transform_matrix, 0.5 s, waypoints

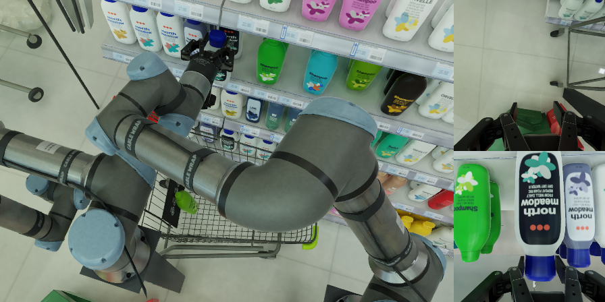R 576 222 196, 98 0 -21, 0 100 0, 52. L 140 684 -441, 3 1 -100, 16 -99 0, 62. Camera -52 2 1022, 37 11 -92, 29 -96 0
right matrix: -0.209 0.002 0.978 0.576 -0.003 1.000 -0.003 0.222 -0.978 -0.004 -0.209 0.196; gripper: 0.052
left matrix: 0.987 0.160 0.034 0.140 0.160 -0.987 0.008 0.684 0.035 -0.002 -0.999 -0.441; gripper: 0.062

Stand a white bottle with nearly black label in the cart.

right matrix: -0.193 -0.406 0.893 0.512 -0.082 0.914 0.397 0.199 -0.978 0.003 -0.210 0.165; gripper: 0.012
left matrix: 0.987 0.159 0.034 0.140 0.159 -0.987 0.008 0.684 0.035 -0.002 -0.999 -0.441
